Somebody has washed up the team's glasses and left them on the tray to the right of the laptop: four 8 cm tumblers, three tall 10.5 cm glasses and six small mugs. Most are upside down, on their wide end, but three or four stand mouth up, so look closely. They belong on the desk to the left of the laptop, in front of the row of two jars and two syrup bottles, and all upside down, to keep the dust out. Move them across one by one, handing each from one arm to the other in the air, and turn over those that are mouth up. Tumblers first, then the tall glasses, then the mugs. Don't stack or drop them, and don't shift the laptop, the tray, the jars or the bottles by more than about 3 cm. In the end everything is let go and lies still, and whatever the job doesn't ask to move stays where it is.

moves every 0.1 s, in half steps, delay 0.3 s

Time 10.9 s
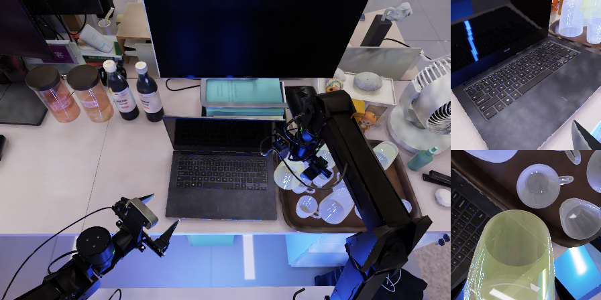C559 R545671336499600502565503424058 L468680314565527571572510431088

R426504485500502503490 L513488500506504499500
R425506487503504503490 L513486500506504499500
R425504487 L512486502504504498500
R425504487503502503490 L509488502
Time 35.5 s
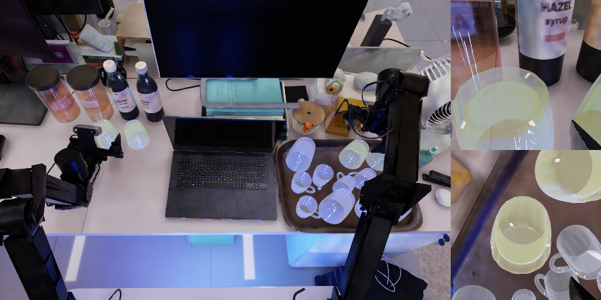C559 R604684365507600505555500416081 L412701384515524596599499485085

R504506498 L498496483
R506504502 L498494483
R506500502 L498496483
R506504499 L497498485
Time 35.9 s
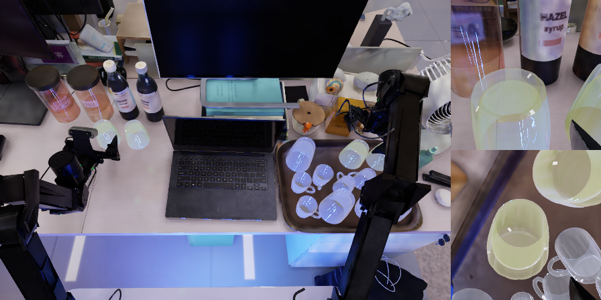C559 R605685365506600504554499416081 L411698381515523596599498485085

R506508499 L497496485
R503508500 L497498487
R501506498 L501502493
R500504497 L501506496
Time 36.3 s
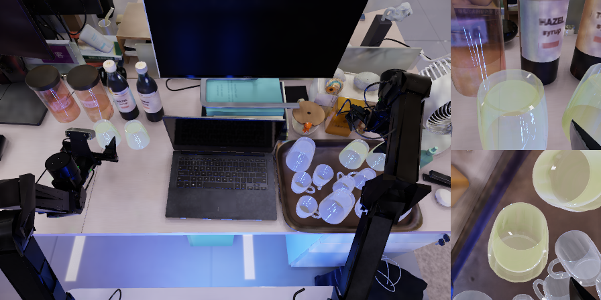C559 R606685366507600505554500416081 L411696378515523596599498485085

R500504497 L501506496
R500504497 L501506496
L501506496
L500504497
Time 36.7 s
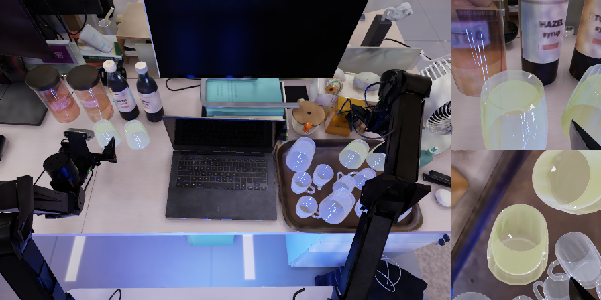C559 R606685366507600505554500416081 L410696378515523596599498485085

hold
hold
hold
hold
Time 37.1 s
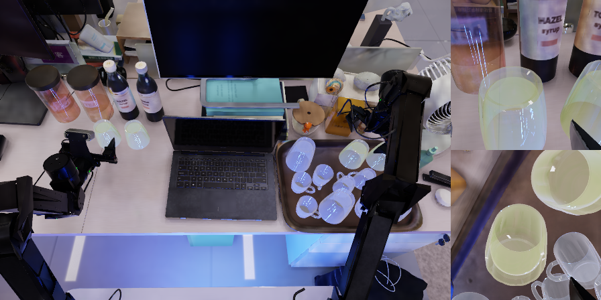C559 R606685365507600504554500416081 L411696377516524596599498484085

R502514501 L508498494500502500500
R503528500496500502500 L515496489502504501500
R506532505 L521494484502506501500
R506532505500500500500 L525490482502508501500
R504530508 L531486479503510503500
